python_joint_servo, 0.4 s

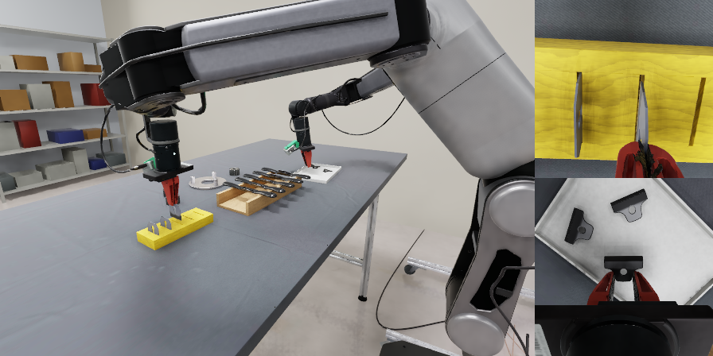R joints 21 128 -70 -15 -90 15, 369 -355 43, -13 -12 -98, -68 73 0, 23. L joints -27 135 -81 12 79 -50, 453 299 83, 0 -4 -100, -10 -99 3, 1. Camera -85 760 353, 48 -82 -30, -86 -51 0
right.servo_j([0.366, 2.230, -1.229, -0.270, -1.563, 0.270])
right.gripper.move(0.023)
left.servo_j([-0.468, 2.357, -1.417, 0.202, 1.373, -0.866])
left.gripper.move(0.001)

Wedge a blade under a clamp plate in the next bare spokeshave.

right.servo_j([0.401, 2.218, -1.180, -0.252, -1.564, 0.281])
right.gripper.move(0.004)
left.servo_j([-0.507, 2.347, -1.381, 0.160, 1.381, -0.876])
left.gripper.move(0.000)
